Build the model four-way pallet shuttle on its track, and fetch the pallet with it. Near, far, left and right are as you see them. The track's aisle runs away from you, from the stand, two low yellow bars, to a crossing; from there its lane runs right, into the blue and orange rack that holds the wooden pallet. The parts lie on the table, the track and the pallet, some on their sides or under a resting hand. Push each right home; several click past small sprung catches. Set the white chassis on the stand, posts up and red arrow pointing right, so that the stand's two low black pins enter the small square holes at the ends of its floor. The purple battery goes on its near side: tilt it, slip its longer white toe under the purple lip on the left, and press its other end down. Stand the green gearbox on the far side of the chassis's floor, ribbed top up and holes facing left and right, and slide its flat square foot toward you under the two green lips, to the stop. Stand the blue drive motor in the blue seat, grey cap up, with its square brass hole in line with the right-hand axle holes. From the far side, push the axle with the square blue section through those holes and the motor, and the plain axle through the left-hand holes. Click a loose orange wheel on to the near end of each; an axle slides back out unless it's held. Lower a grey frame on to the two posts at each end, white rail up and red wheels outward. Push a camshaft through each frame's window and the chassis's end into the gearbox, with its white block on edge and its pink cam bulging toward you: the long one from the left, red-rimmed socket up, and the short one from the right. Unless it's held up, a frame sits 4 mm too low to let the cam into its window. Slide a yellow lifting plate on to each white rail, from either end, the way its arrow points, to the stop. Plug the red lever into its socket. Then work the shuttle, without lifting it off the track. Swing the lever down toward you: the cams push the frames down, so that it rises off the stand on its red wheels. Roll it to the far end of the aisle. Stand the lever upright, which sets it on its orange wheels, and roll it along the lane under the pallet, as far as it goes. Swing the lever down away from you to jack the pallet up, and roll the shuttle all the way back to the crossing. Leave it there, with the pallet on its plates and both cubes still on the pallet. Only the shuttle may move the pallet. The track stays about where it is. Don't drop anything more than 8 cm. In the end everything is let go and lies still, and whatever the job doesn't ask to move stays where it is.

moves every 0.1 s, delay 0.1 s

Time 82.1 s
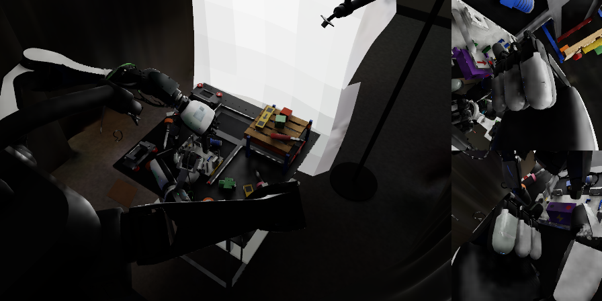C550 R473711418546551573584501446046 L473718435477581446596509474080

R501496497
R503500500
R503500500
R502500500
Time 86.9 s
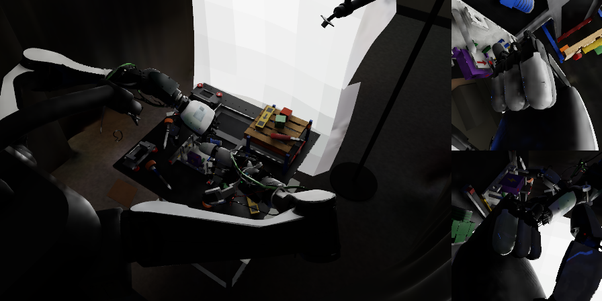C550 R487694409440468573489412453046 L473718435477581446596509474080

hold
hold
hold
hold
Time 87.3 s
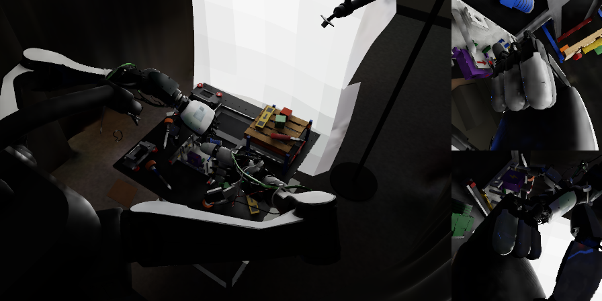C550 R487694409440468574489412453046 L473718435477581446596509474080

R502500499502497493500
R504501498505494486500
R506501498506492482500
R506501498506493482500
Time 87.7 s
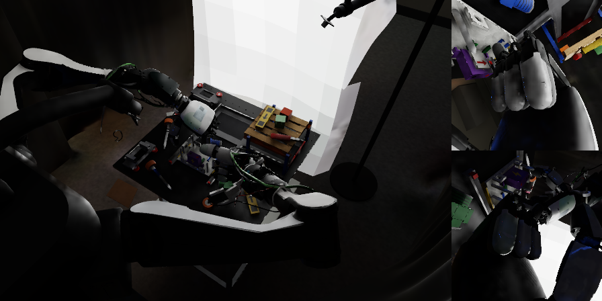C550 R488694409431475568479417448046 L473718435477581446596509474080

R506501498506492482500
R506501498505492482500
R506502498505493482500
R505501498504493482500
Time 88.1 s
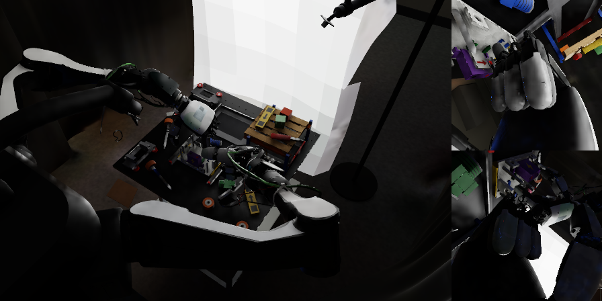C550 R490696407419489558466429438046 L473718435477581446596509474080

R505502498504493482500
R506501499504493484500
R506502499504493484500
R505502499504494484500
